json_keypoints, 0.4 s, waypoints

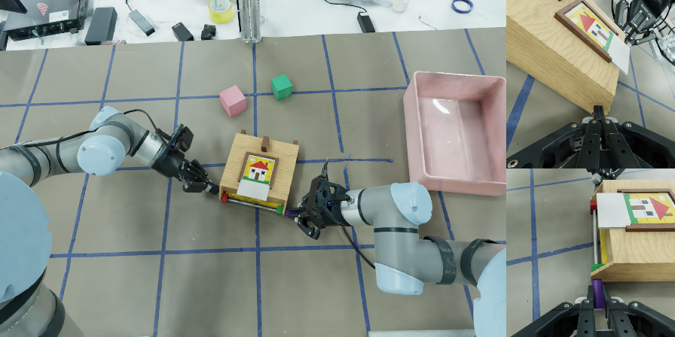R 397 -98 21, 17 63 -76, 96 -27 0, 15. L 466 106 34, -35 -74 -57, -81 -6 58, 0. Camera 177 -20 801, 41 3 -91, -2 -100 -4
{"right": {"points": [376.5, -173.7, 112.3, 380.6, -93.8, 21.2, 413.9, -102.9, 21.3]}, "left": {"points": [508.2, 195.2, 102.9, 457.8, 105.7, 40.1, 474.4, 107.0, 28.3]}}

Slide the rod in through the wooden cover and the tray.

{"right": {"points": [378.7, -168.7, 112.3, 390.1, -90.9, 21.2, 409.4, -96.2, 21.2]}, "left": {"points": [508.5, 195.3, 103.0, 458.1, 105.8, 40.1, 474.4, 107.1, 28.5]}}
